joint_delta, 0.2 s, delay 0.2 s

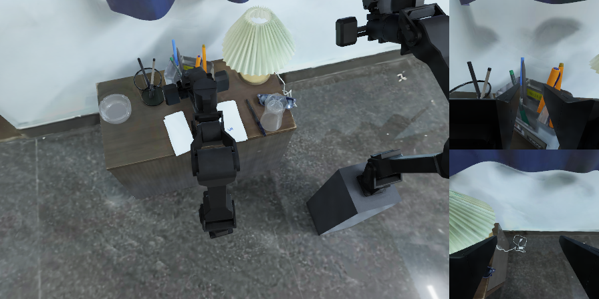R joints 0 70 75 -44 1 -1, 353 -232 284, 77 -2 -64, 0 -100 2, 86. L joints -8 94 29 55 -12 0, 429 207 134, 98 8 -17, 7 -100 -3, 30. Camera -165 266 900, 39 -11 -91, -26 -97 1

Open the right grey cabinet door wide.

L486357449296506491501
